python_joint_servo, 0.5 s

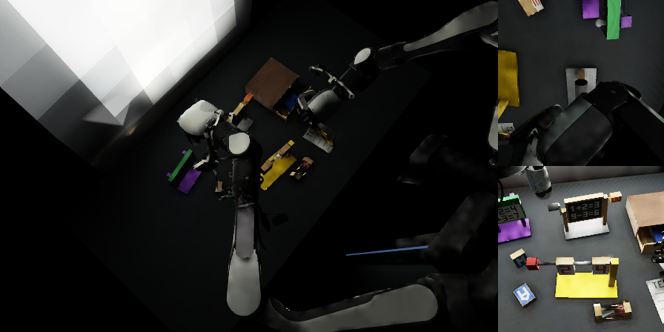R joints -45 -61 74 -74 48 -67, 432 -175 25, 16 1 -99, -5 100 1, 15, tips -48 -92 64, -48 -50 69, -30 -74 2, -42 -74 -12, -52 -71 -29. L joints 17 -68 70 66 46 -12, 542 119 171, 3 -26 -97, 100 9 0, 30, tips 11 -97 78, 11 -41 79, 18 -73 14, 36 -72 6, 55 -70 -2. Camera 239 317 1011, 19 -21 -96, -76 -65 0
right.servo_j([-0.794, -1.065, 1.284, -1.285, 0.831, -1.177])
right.gripper.move(0.015)
right.move_thumb(-0.048, -0.092, 0.064)
right.move_index(-0.048, -0.050, 0.069)
right.move_middle(-0.030, -0.074, 0.002)
right.move_ring(-0.042, -0.074, -0.012)
right.move_little(-0.052, -0.071, -0.029)
left.servo_j([0.296, -1.182, 1.217, 1.152, 0.805, -0.201])
left.gripper.move(0.030)
left.move_thumb(0.011, -0.097, 0.078)
left.move_index(0.011, -0.041, 0.079)
left.move_middle(0.018, -0.073, 0.014)
left.move_ring(0.036, -0.072, 0.006)
left.move_little(0.055, -0.070, -0.002)

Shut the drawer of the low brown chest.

right.servo_j([-0.719, -1.159, 1.450, -1.372, 0.875, -1.074])
right.gripper.move(0.000)
left.gripper.move(0.038)
